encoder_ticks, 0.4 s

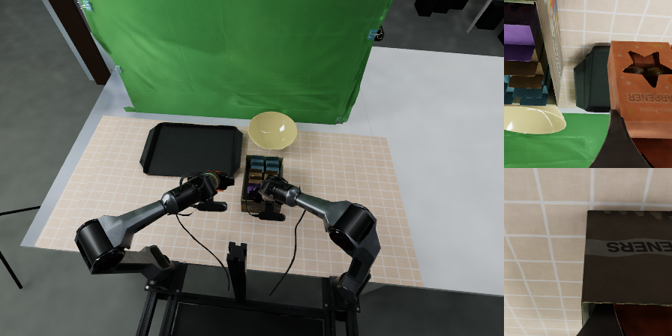R joints 49 104 -71 -20 52 -116, 277 -36 83, 31 -3 -95, 0 100 -3, 54. L joints -44 73 -54 33 54 118, 274 158 199, 58 3 -81, -4 100 0, 45. Camera -170 11 982, 54 3 -84, 8 -100 2
2610,3236,1242,1817,2638,726,54,1549,2882,1435,2427,2659,3386,45

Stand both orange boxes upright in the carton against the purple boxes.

2594,3164,1219,1821,2699,711,53,1534,2899,1415,2419,2663,3378,41
